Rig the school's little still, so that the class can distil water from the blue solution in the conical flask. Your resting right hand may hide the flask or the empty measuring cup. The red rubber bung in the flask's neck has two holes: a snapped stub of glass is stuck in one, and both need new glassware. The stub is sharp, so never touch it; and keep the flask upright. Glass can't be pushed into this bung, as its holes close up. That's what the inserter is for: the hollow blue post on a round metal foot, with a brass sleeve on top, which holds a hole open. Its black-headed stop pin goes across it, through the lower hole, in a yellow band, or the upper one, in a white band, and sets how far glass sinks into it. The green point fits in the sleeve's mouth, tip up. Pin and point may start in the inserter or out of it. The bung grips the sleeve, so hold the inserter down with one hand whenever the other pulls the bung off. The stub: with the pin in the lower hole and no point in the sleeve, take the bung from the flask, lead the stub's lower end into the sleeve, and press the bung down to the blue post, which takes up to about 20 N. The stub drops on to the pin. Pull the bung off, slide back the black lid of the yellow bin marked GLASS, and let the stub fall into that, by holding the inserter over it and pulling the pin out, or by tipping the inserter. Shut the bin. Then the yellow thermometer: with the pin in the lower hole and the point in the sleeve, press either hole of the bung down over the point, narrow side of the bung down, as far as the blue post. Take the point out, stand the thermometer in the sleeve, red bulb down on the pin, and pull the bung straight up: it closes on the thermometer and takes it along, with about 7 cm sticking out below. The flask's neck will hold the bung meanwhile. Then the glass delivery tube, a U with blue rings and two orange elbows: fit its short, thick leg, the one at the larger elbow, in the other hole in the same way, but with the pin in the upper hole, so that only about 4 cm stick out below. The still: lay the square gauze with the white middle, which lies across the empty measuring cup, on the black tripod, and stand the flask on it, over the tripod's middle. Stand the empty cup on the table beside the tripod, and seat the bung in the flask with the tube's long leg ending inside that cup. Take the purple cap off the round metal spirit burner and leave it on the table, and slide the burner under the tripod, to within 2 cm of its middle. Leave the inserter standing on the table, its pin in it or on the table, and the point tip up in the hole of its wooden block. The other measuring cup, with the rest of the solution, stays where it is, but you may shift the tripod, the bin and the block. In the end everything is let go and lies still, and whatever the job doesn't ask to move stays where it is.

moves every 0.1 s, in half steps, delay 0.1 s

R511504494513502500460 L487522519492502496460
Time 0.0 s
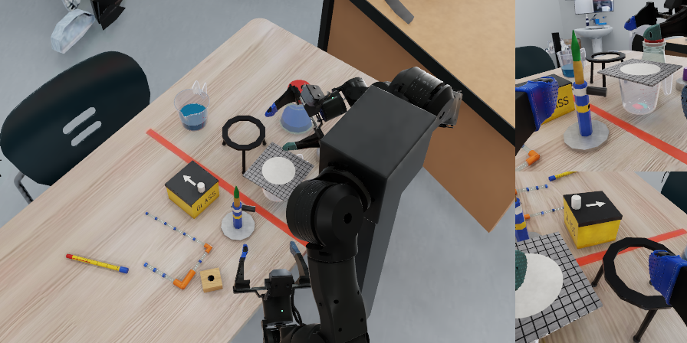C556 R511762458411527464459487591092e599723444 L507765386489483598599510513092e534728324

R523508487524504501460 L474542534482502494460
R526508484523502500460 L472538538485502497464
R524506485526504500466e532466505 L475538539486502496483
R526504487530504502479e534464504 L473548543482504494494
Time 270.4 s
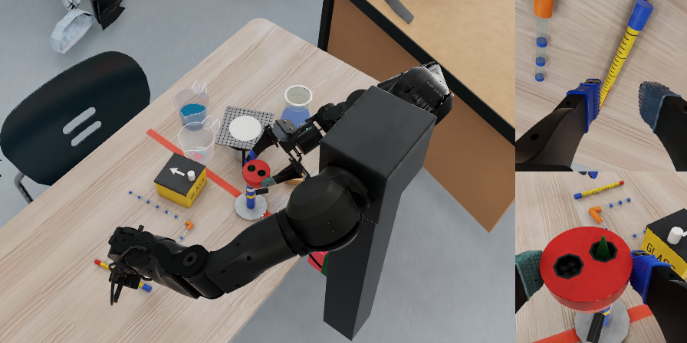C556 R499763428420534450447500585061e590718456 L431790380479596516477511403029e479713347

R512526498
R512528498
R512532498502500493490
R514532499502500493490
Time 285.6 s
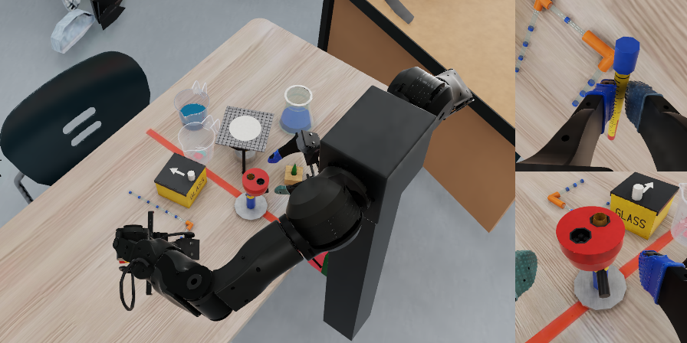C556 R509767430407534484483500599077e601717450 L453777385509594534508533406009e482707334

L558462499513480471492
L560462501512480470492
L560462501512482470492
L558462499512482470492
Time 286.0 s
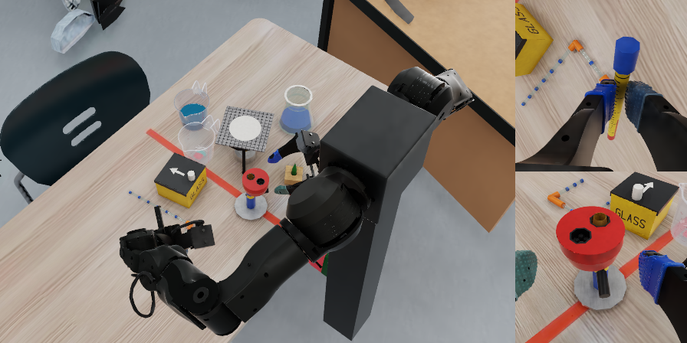C556 R509767430407534484483500599077e601717450 L465768387524585547529540413009e486703327

L560462498510480471492
L557462500510480471492
L557464503510482471492
L552466510510482471492
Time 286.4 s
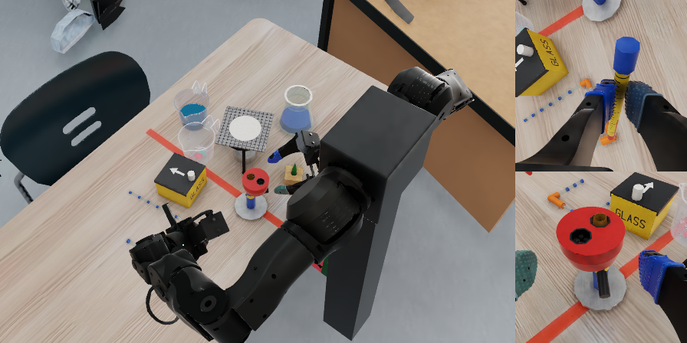C556 R509767430407534484483500599077e601717450 L476759390533573560550540423009e489698322

L549464517512484470492
L545464523512484470492
L540464530513482471492
L535466536513482471492
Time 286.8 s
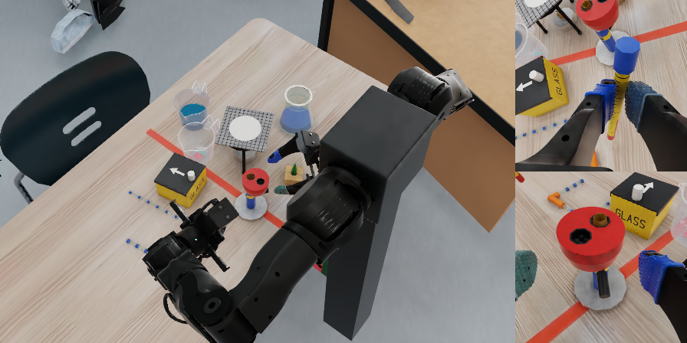C556 R509767430407534484483500599077e601717450 L484751396539558572568535435009e490695320

L533466540512482470492
L531466547512484470492
L528466554514484470492
L528464560517484471492
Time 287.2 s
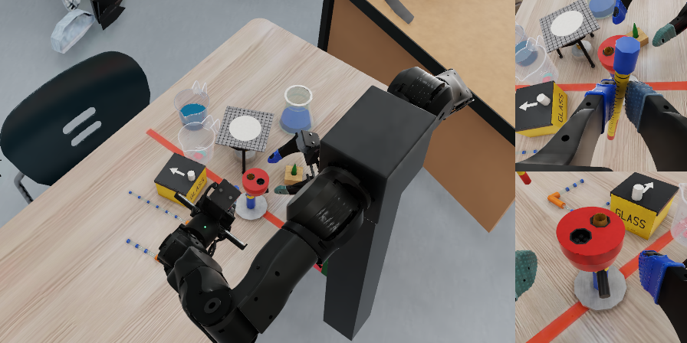C556 R509767430407534484483500599077e601717450 L489743405538543582583524449009e490696320

L526464561516484469492
L526462561516484469492
L525464557516486472492
L520476538510492481492
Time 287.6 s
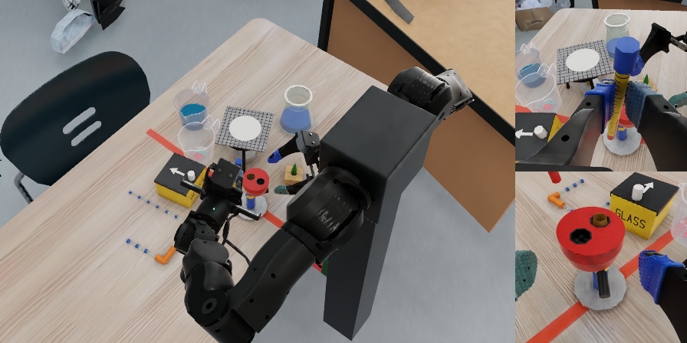C556 R509767430407534484483500599077e601717450 L492736417533526591592511463009e489701323

L518482532509494485492
L516482533510492484492
L518482532510492484492
L517486525507494487492e493510513
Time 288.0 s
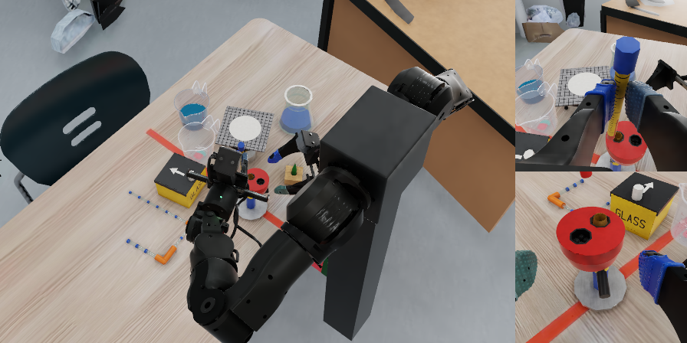C556 R509767430407534484483500599077e601717450 L493732423529517594595504470009e488705325

L514500514504496492492e495506509
L511512507
L508514504500498497492
L507516502
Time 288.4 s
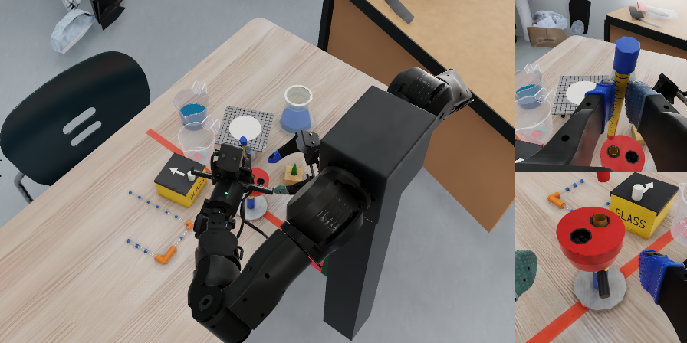C556 R509767430407534484483500599077e601717450 L494733425526514596596501474009e488707326

L508518501500498497492
L508518501502496499492
L508514501
L510508500
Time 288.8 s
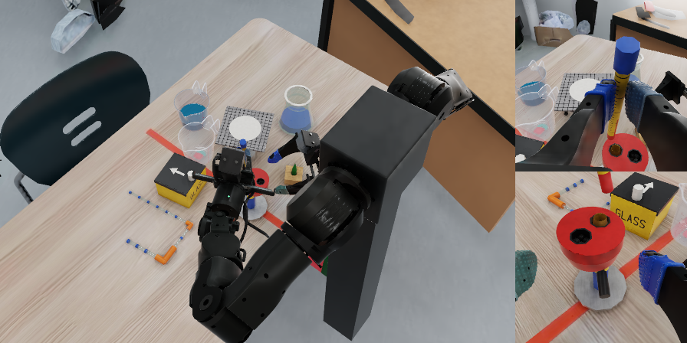C556 R509767430407534484483500599077e601717450 L494735425523514596597501476009e488708326

L506504501
L507504499
L507504499
L507502499
L506502501
L506502501
L506502501
L506502501
L506502501
L504502499
hold
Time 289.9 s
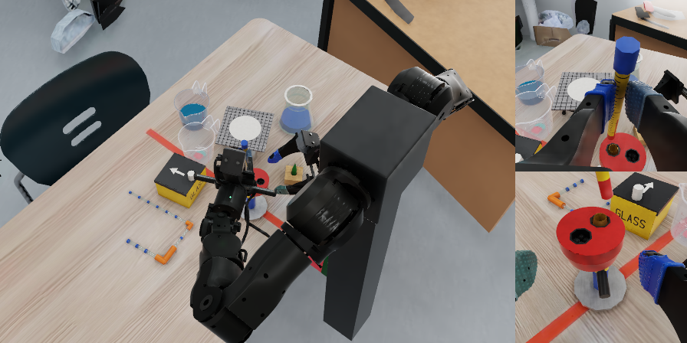C556 R509767430407534484483500599077e600718449 L495736425524514596597501476009e488708327

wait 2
R482506497
R468512495
R465514495
R475514495
R486510496
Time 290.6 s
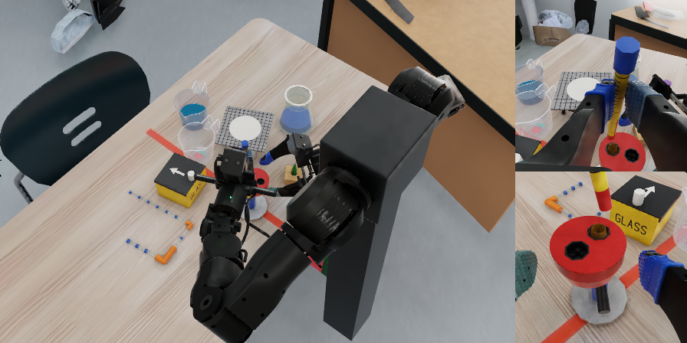C556 R503769429407534484483500599077e597721449 L495736425524514596597501476009e488708327

R487508497
R487508497
R485508497
R486508496
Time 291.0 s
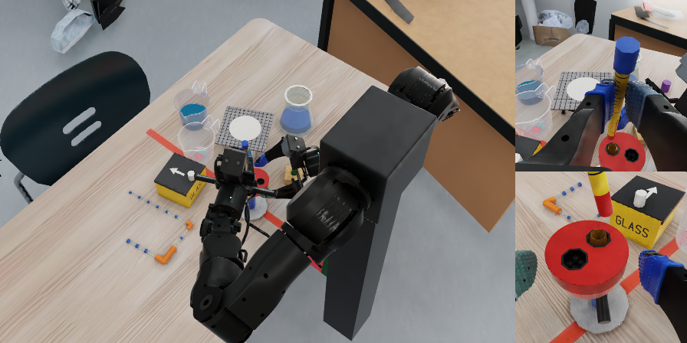C556 R500770429407534484483500599077e595723448 L495736425524514596597500476009e488708326

R487508497
R487508497
R492506499
R496504498
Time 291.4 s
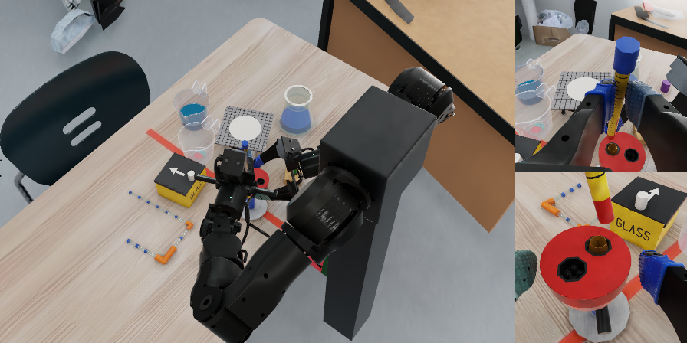C556 R498771428407534484483500599077e593725447 L495736425524514596597500476009e488708326

hold
hold
hold
hold
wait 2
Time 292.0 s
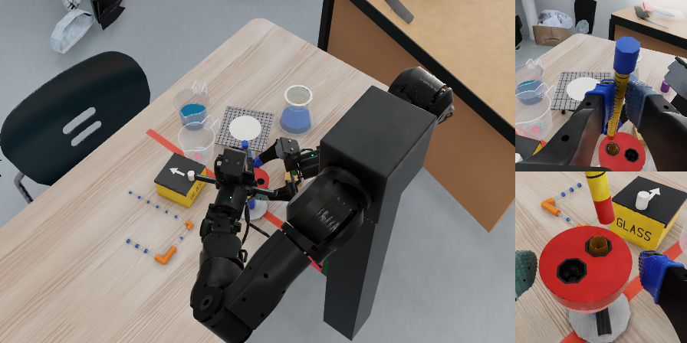C556 R498771428407534484483500599077e593725447 L495736425524514596597500476009e488708326

hold
R502500499500500500460
R500500500500502500460
R500500500500502500460
R502500499500500500460
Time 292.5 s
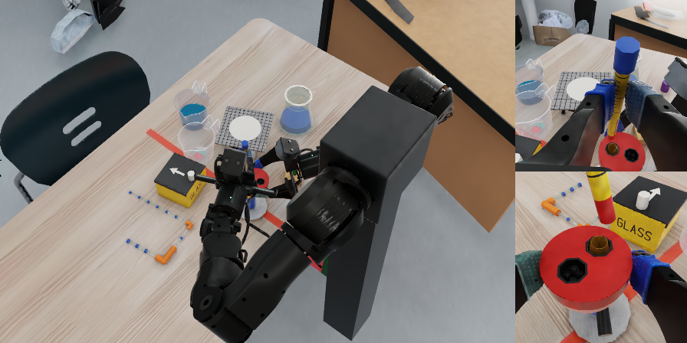C556 R498771428407534484483500599061e593725447 L495736425524514596597500476009e488708326

R502500499500500500460
R502500499500500500460
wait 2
R506506501500500497490
R508512501
R510516500501500494490
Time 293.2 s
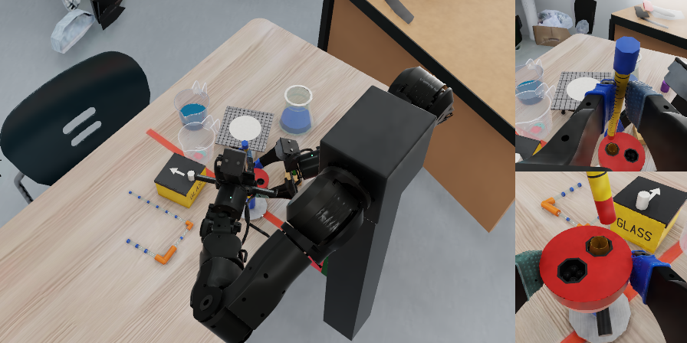C556 R498771428407534484483500599061e593725447 L495736425524514596597500476009e488708326

R511520501501502492490
R514524501501502489490
R517528502500502487490
R517528502500500487490
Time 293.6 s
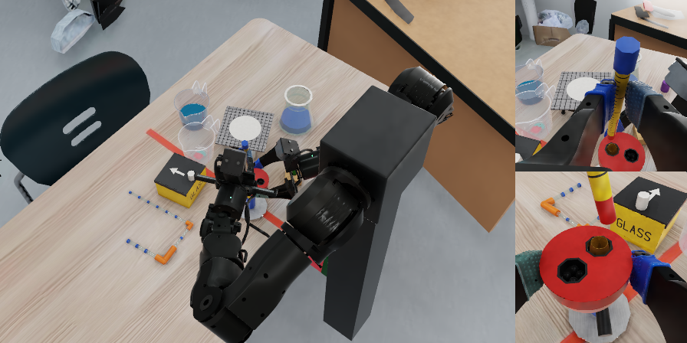C556 R498771428407534485483500599061e593725447 L495736425524514596597500476009e488708326

R516526500501500489490
R517526502501500489490
R517526502501500489490
R517526502501500489490
R517526502501502489490
R517526502501502489490
R517526502498500488490
R516526500498500488490 L503506497500498500492
R517526502501500489490 L505510496500496500492
R517526502501500489490 L506512495
R517526502501500489490 L505512496499498498492
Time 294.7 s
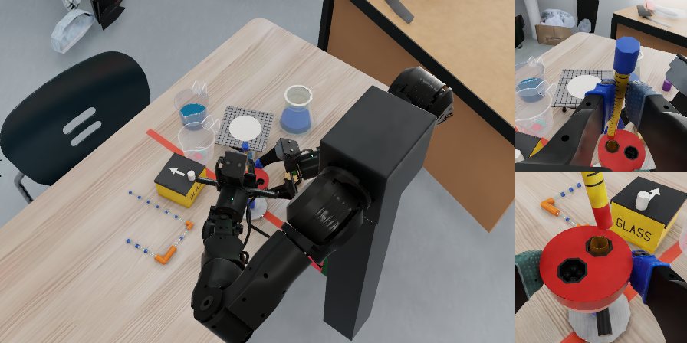C556 R498771428407534485484500599061e593725447 L496738425522514597597501478009e489709326

R517526502501500489490 L502514499499496498492
R517526502501500489490 L500512500
R517526502500500487490 L501510502
R517526502500500487490 L501508502500498500492
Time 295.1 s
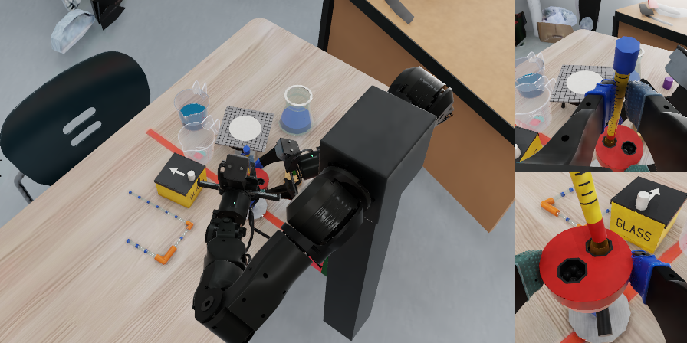C556 R498771428407534485483499599061e593725447 L496740424521514597598500479009e489709326

R514526501500500490490 L500510497
R515526503500500490490 L501512494500496500492
R515526503500500490490 L498512491
R514526501501502489490 L498510488
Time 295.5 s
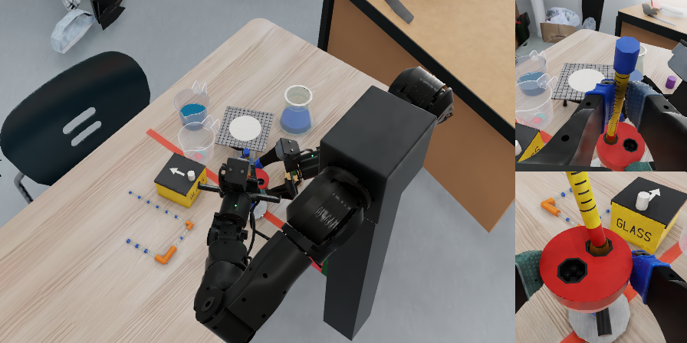C556 R498771428407534484483499599061e592725447 L496741424519513597598500481009e490709326

R514526501501502489490 L497510487
R516526500500500487490 L497510487
R516526500498500488490 L499510496493500501492
R514526501500502490490 L499508506488500502492
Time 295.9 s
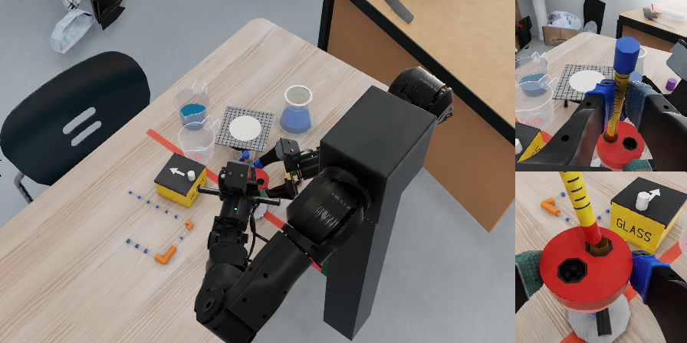C556 R498771428407534484483499599061e592725447 L495741422518512598598500481009e490709326

R514526501501502489490 L499506511487500503492
R516526500501500489490 L500500500500500500492
R516526500498500488490 L500500500500500500492
R516526500498502488490 L500504500
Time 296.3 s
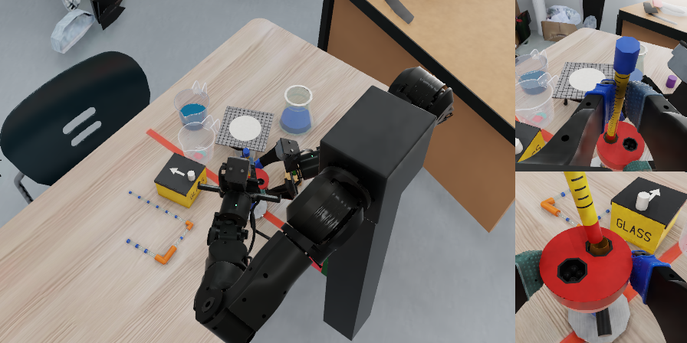C556 R498771428407534484483499599061e592725447 L496740423519514597598500481009e489709326

R514526501500502490490
R517526502501500489490
R516526500500500490490
R514526501500502490490 L495496497502500499492
R514526501501502489490 L491488492506500498492
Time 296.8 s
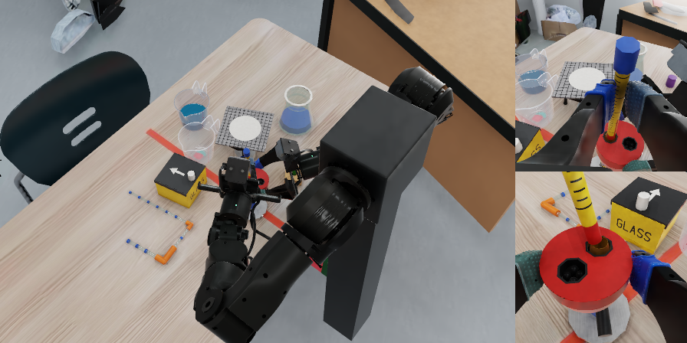C556 R498771428407534484483499599061e592725447 L496740423519515597598500481009e489709326

R516526500500502487490 L491484502
R516526500498500488490 L494486512
R516526500498500488490 L499492511
R516526500500500490490 L502496506
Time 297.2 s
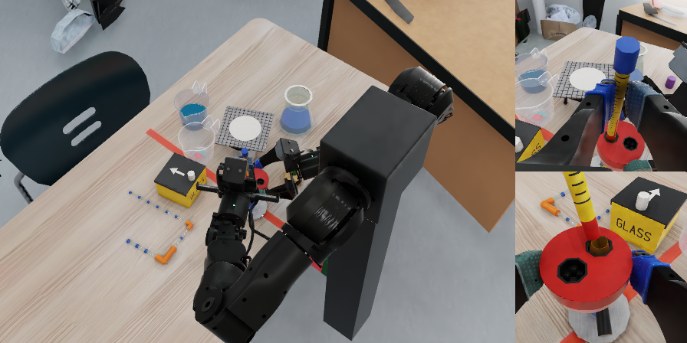C556 R498771428407534485483499599061e592725447 L495739424519514597598499481009e489708326

R515526503500500490490 L501504502
R517526502501500489490 L503508500
R516526500501502489490 L503506500
R514526501500502487490
